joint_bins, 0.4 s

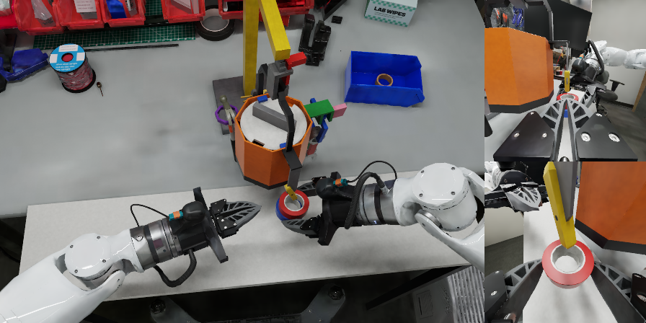R joints -3 -8 0 -122 73 33 35, 370 -67 106, 22 77 -60, 92 -37 -14, 58. L joints -8 -9 34 -124 -81 -17 -29, 358 2 157, 31 -95 -5, -94 -31 12, 0. Camera 94 51 899, 44 -4 -90, -8 -100 0

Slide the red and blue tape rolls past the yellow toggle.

133 127 132 129 132 135 130 58 128 128 128 128 128 128 128 0
